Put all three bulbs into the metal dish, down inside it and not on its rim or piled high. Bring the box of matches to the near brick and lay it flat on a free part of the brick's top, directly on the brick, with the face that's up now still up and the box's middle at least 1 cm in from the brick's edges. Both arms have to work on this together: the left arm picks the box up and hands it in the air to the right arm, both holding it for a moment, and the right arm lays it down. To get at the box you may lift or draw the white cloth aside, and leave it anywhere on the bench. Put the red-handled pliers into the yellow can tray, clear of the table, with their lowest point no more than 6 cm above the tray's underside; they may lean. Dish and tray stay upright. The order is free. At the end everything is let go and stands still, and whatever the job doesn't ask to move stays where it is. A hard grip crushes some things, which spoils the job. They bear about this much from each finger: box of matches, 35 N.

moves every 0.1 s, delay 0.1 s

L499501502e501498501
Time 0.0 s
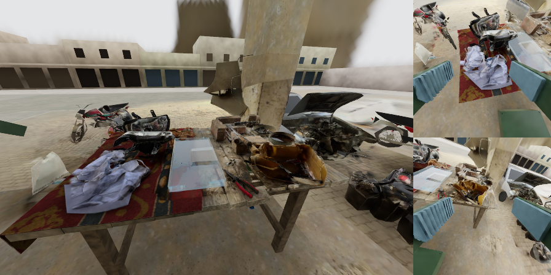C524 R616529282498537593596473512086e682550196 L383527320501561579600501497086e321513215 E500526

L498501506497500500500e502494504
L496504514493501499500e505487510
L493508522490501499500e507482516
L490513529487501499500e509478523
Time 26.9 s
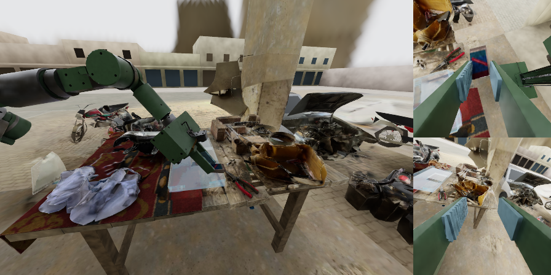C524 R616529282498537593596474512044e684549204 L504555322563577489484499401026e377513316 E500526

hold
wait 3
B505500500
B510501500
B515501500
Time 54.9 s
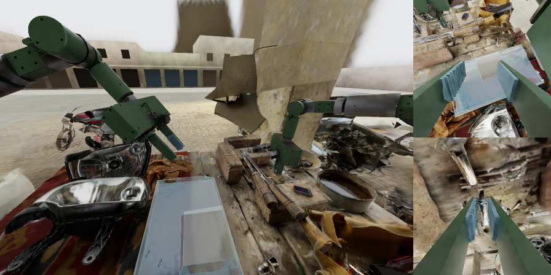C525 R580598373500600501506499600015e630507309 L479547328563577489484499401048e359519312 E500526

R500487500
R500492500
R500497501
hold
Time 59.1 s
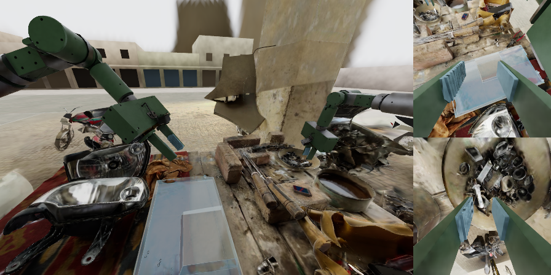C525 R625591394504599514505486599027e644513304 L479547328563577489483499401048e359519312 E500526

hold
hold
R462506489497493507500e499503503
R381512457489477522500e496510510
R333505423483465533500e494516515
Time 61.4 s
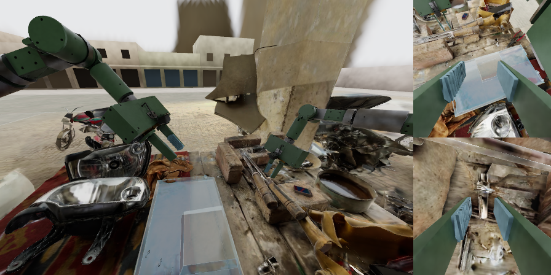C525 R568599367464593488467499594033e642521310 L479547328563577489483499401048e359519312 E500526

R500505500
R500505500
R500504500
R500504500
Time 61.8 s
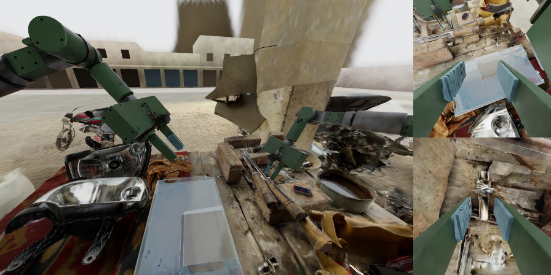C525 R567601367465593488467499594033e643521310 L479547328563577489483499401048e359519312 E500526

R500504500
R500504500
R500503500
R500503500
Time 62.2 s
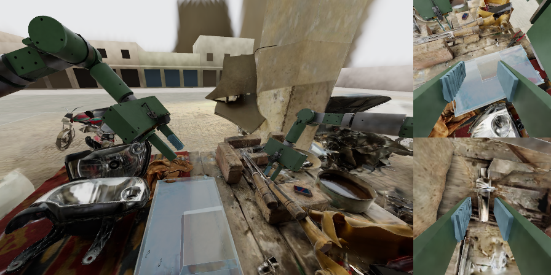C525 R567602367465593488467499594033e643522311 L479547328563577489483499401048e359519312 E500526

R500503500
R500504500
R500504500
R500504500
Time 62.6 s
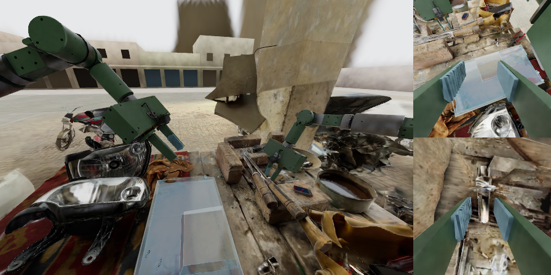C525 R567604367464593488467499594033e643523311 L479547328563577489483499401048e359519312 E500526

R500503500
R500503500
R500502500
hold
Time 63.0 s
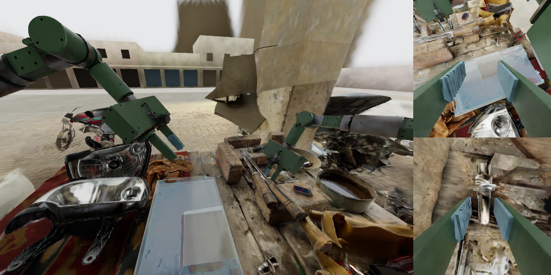C525 R567605367465593488467499594033e643523311 L479547328563577489483499401048e359519312 E500526

hold
hold
R501501500500500500467
R501500500500500500467
R500500500500500500483
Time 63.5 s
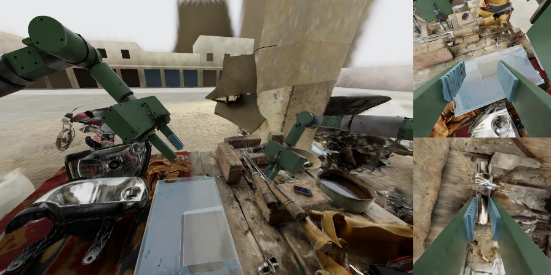C525 R567605367464593488467499594016e643523311 L479547328563577489483499401048e359519312 E500526

R500500500500500500485
R500500500500500500485
R500500500500500500485
R504496502
R508492503
R509490503
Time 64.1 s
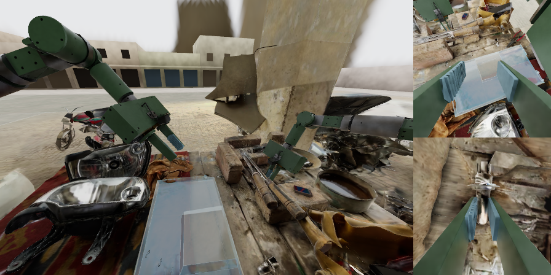C525 R569604368465593488467499594015e643523311 L479547328563577489483499401048e359519312 E500526

R509489503
R509489503
R509491503
R509491504
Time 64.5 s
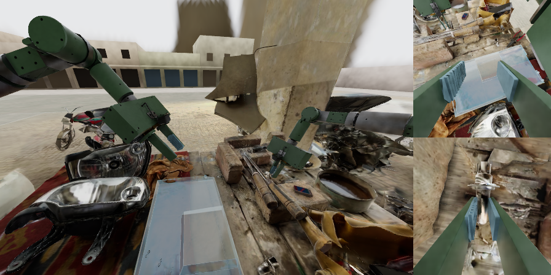C525 R573600369465593488467500594015e644522309 L479547328563577489483499401048e359519312 E500526

R509490504
R508489503
R509489503
R509489504
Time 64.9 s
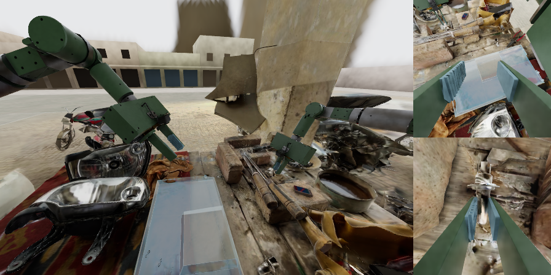C525 R577596370465593488467500594015e645521308 L479547328563577489483499401048e359519312 E500526

R508490503
R504495501
hold
hold
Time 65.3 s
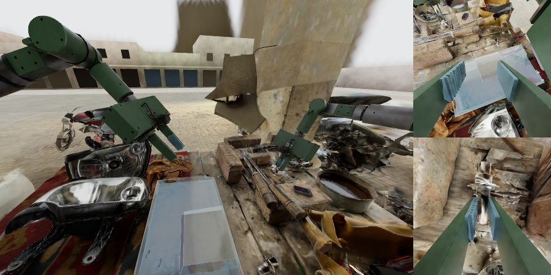C525 R579593371465593488467499595015e646520307 L479547328563577489483499401048e359519312 E500526

hold
R512500514502508499490e504500497
R545502545508526499490e517503487
R588502574515543500490e532506476
R621499579517551501490e539509469
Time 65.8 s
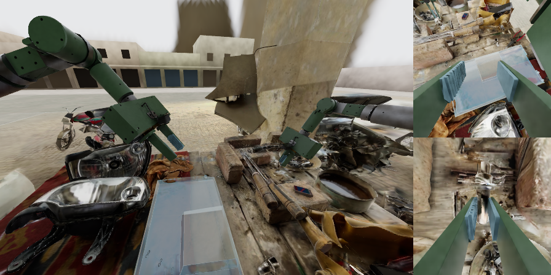C525 R597593389465593512502488599015e652522303 L479547328563577489484499401048e359519312 E500526

R623496562516547502490e534509470
R587496536511531501490e523506478
R536498512505512500490e509503491
R506500501
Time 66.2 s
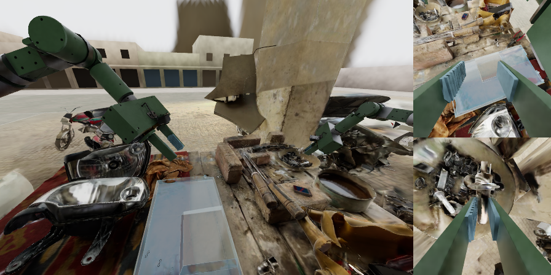C525 R635592405477588541547473584015e662524294 L480547328563577488483499401048e359519312 E500526

hold
hold
hold
R501508500e501504501
R503522500e504510502
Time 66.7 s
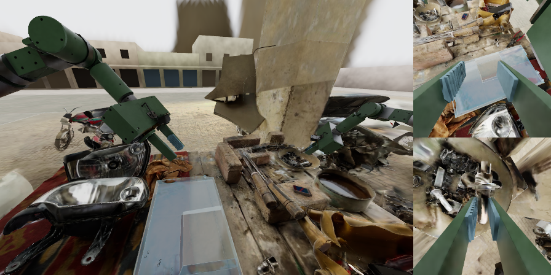C525 R633593406476588542547473584015e662525294 L479547328563577489484499401048e359519312 E500526

R504525500e504511502
R503514499e502506501
R501504499
R501500500
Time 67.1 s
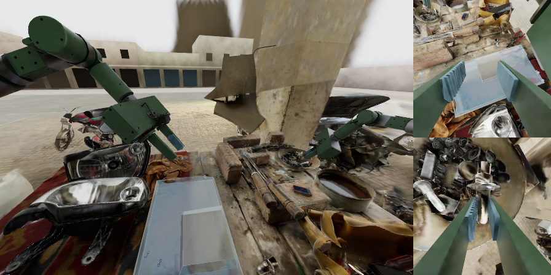C525 R635600406477588541547473584015e663527294 L479547328563577489483499401048e359519312 E500526

hold
hold
R500500500500500500514
R500500500500500500513
R500500500500500500507
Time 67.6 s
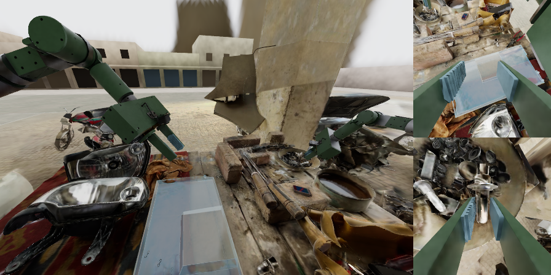C525 R635600406477588541547473584028e663527294 L479547328563577489483499401048e359519312 E500526

hold
hold
hold
R500494500
R500488500
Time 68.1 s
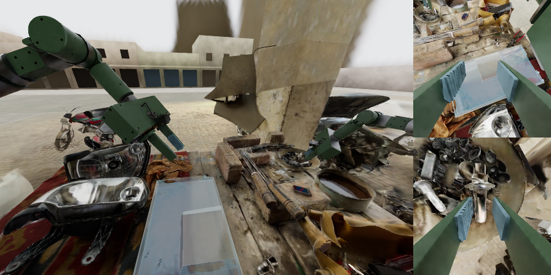C525 R635599406477588541547473584028e663527294 L479547328563577489483499401048e359519312 E500526

R499485500
R499486500
R500486501
R500487501
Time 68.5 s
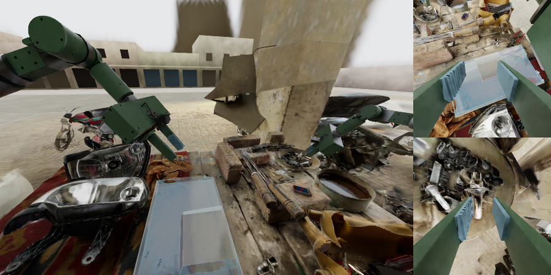C525 R635593406477588542547473584028e663525293 L479547328563577489483499401048e359519312 E500526

R500493500
hold
hold
hold
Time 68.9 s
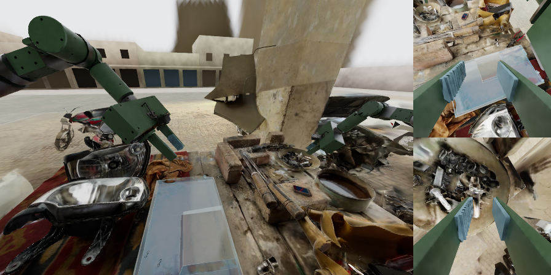C525 R635591406477588542547473584028e662523294 L479547328563577489483499401048e359519312 E500526

R490496500500498501500e498498502
R461487498500495502500e492492504
R424475491500491503500e484482506
R392465479500486503500e476472507
R372462462499482502500e468464507
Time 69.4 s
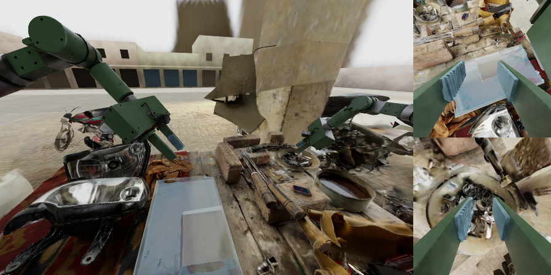C525 R606582401468587538537475589028e655517295 L479547328563577489483499401048e359519312 E500526

R363465440498480500500e462459504
R366473416496480497500e457455499
R380486395494480494500e452452494
R403501381493481490500e449452488
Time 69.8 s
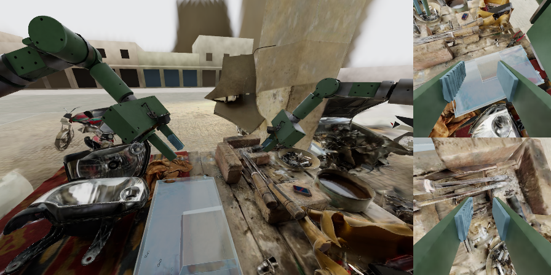C525 R550571368462590521509481598028e638499295 L479547328563577489484499401048e359519312 E500526

R431516376493483486500e448455482
R459527379493486483500e448459478
R484533390494489481500e451465476
R504534406495492482500e456471476
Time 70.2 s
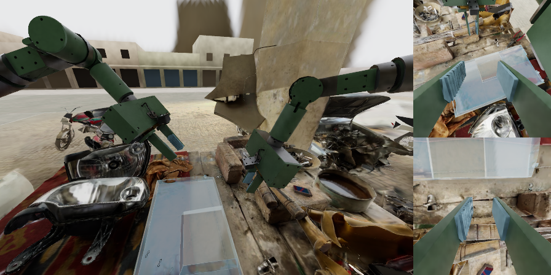C525 R530581317481598505486493599028e619483288 L479547328563577489483499401048e359519312 E500526

R515530426497495484500e464478477
R517522448498498487500e472485482
R512513471499499492500e483492490
R505504490500499497500e494497496
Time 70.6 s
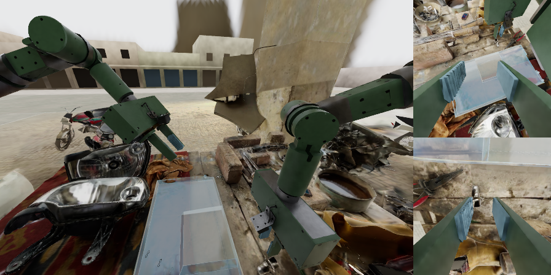C525 R536591293500600500481500598028e607475281 L479547328563577489483499401048e359519312 E500526

hold
hold
hold
hold
R501505499500499500522
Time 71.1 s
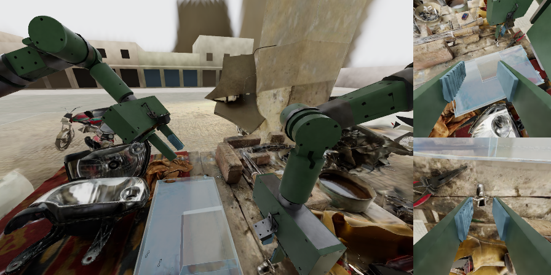C525 R537591293500600500481500598028e605475280 L479547328563577489483499401048e359519312 E500526

R502510499500498500522
R502512498500497500508
R501512498
R501507499
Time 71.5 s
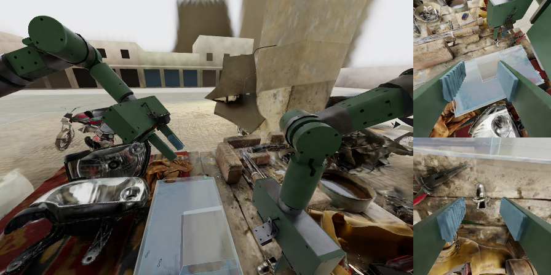C525 R537595293500600501478499597050e605475282 L479547328563577489483499401048e359519312 E500526

R501506499500499500500
R501508499500498500500
R501508499
R501507500
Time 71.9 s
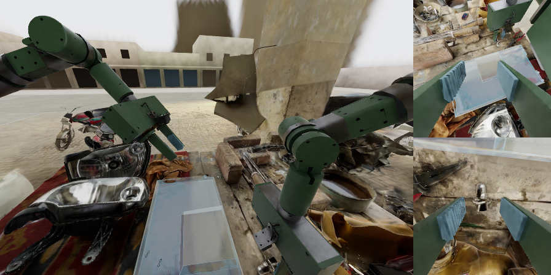C525 R537598292500600501476499597050e603476283 L479547328563577489483499401048e359519312 E500526

R501507500
R501506500
R500505500500499500500
R500505500
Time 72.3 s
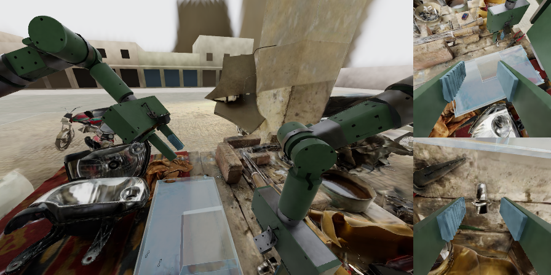C525 R537601292500600501475499597050e602476284 L479547328563577489483499401048e359519312 E500526

R500505500
R500505499
R500504499
R500504500
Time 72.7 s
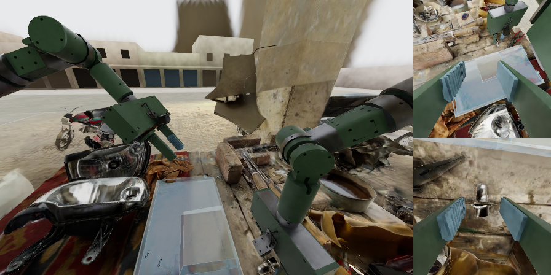C525 R537602292500600501475499597050e601477285 L479547328563577489483499401048e359519312 E500526

R500504501
R500504500
R500503500
R500503500
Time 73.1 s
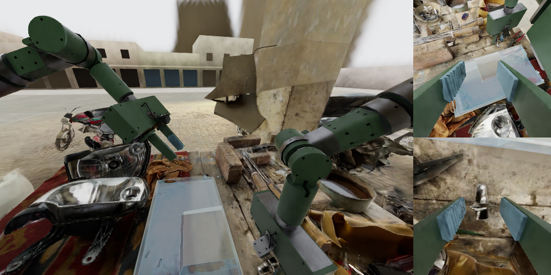C525 R537604292500600501475499597050e600477286 L479547328563577489483499401048e359519312 E500526

R500504500
R500504500
R501504500
R501503500
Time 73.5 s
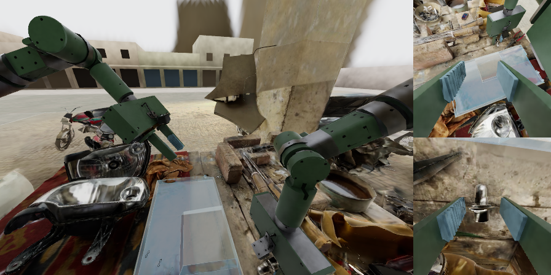C525 R537605292500600501475499597050e599477286 L479547328563577489483499401048e359519312 E500526

hold
hold
hold
hold
R500500500500500500460
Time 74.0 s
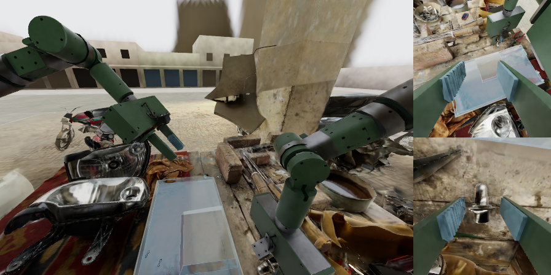C525 R537606292500600501475499597050e599478287 L479547328563577489483499401048e359519312 E500526

R500500500500500500460
R500500500500500500466
R499500500500500500466
R500500500500500500466
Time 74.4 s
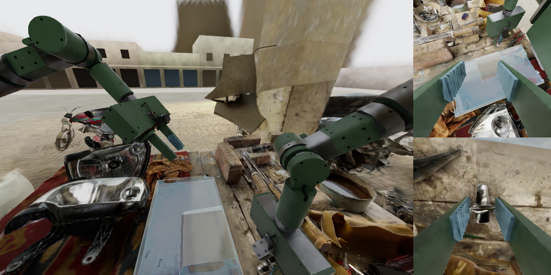C525 R537606292500600501475499597034e599477286 L479547328563577489483499401048e359519312 E500526

R500494500
R500488500
R500486500
R500486500
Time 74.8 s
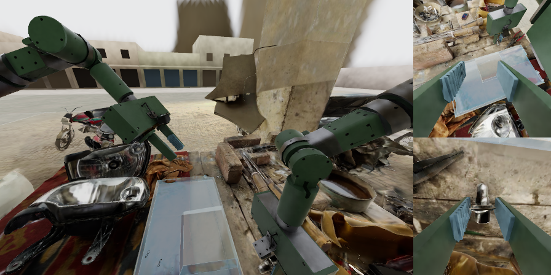C525 R538603292500600501475499597034e601477285 L479547328563577489483499401048e359519312 E500526

R499486500
R500485500
R500485500
R500486500
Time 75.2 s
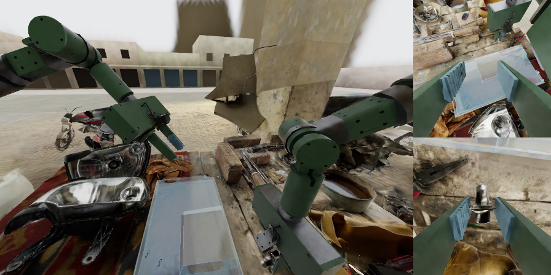C525 R538597292500600501475499597034e605476282 L479547328563577489483499401048e359519312 E500526

R500486500
R500485500
R500485500
R500486500
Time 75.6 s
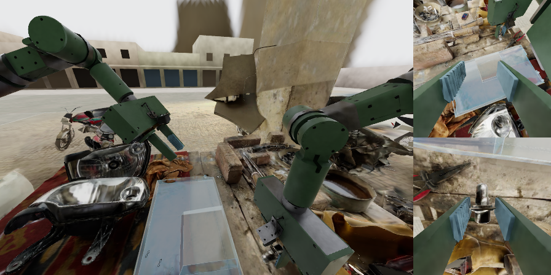C525 R538590292500600501475499597034e608475280 L479547328563577489483499401048e359519312 E500526

R499486500
R499486500
R500486501e509503502
R500485501e510504503
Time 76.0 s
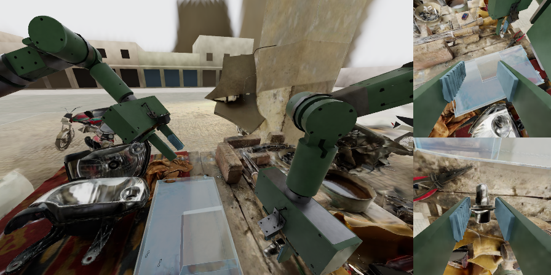C525 R538584292500600501475499597034e610475278 L479547328563577489483499401048e359519312 E500526

R500486500
R500486500
R500491500
R500497500
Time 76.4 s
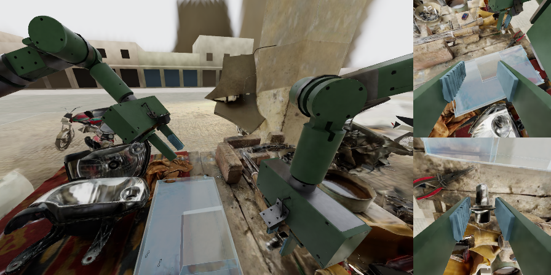C525 R538580292500600501475499597034e613475278 L479547328563577489483499401048e359519312 E500526

Re502503505
Re501503505
hold
hold
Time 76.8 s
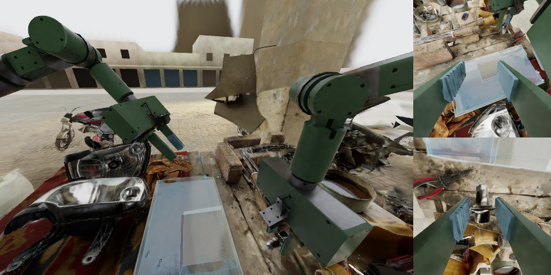C525 R537579292500600501475499597034e614476279 L479547328563577489483499401048e359519312 E500526

R498499506500501501490e502502503
R495495523501504504490e505506509
R493491547502507507490e511511515
R497489570503511509490e516516520
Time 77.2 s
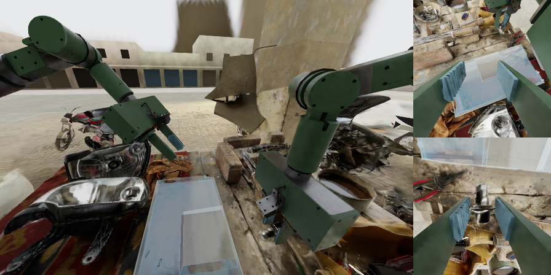C525 R536577302494600503480496598034e616478282 L479547328563577488483499401048e359519312 E500526

R507490590504515509490e520520524
R522494605505518509490e523525526
R542500614505521507490e525528527
R564509616506523505490e526531526
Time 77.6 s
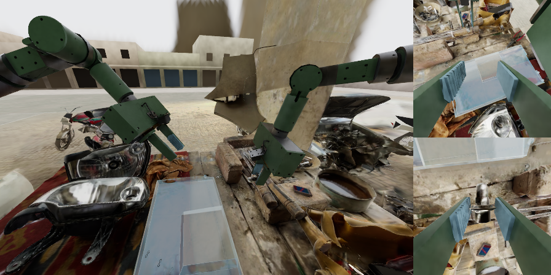C525 R544574346484598513507488599034e625488291 L479547328563577489483499401048e359519312 E500526

R584518611506524502490e526532523
R600525598505524498490e524533521
R607530580503522495490e522532518
R606531561502519494490e520529515
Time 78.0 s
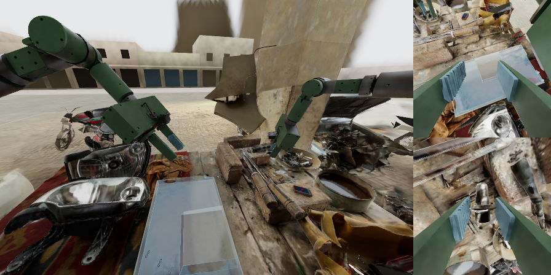C525 R584582388492596526539479590034e634500300 L479547328563577489483499401048e359519312 E500526

R595528542502516494490e517524510
R573522526501512495490e513518506
R544514513500507497490e507511504
R517506504500503499490e503505502
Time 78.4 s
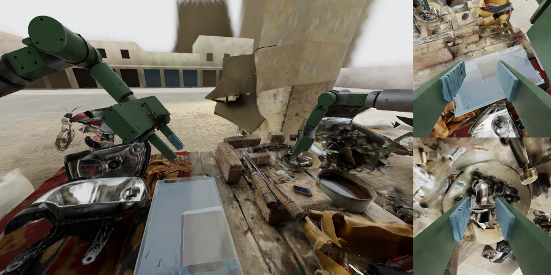C525 R617591401504596528553474581034e640507303 L479547328563577488483499401048e359519312 E500526

R503502500
hold
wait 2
R497510499e499503503
R492526498e499506506
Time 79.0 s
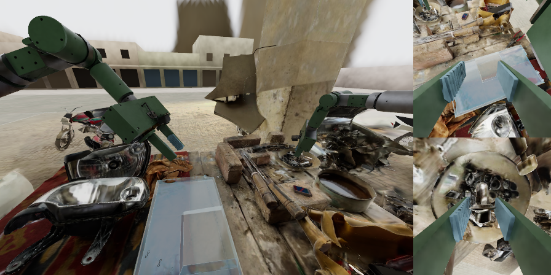C525 R616592401504596528553474581034e640509304 L479547328563577489483499401048e359519312 E500526

R490529497e499507506
R495515498e499504504
R499503500
hold
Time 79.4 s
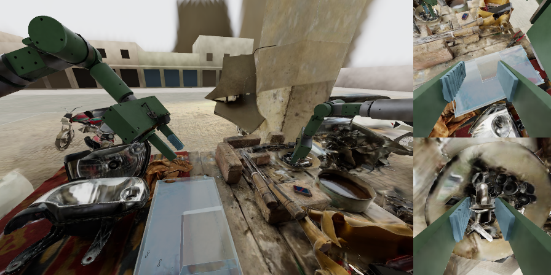C525 R614600400504596527553475581034e640510305 L479547328563577489483499401048e359519312 E500526

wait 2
R500500500500500500514
R500500500500500500513
R500500500500500500509
hold
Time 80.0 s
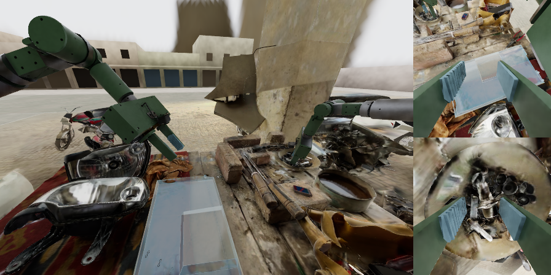C525 R614600400504596527553475581048e640510305 L479547328563577489483499401048e359519312 E500526

hold
hold
R500494500
R500488500
R500486500
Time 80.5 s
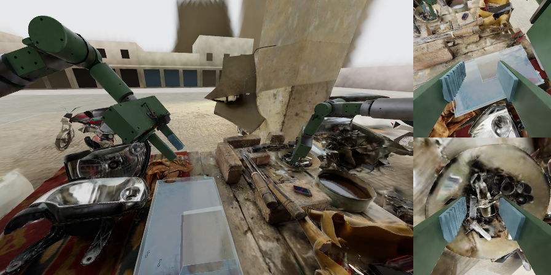C525 R614598400504596528553474581047e640509305 L479547328563577489483499401048e359519312 E500526

R500486500
R500486500
R500486500
R500491500
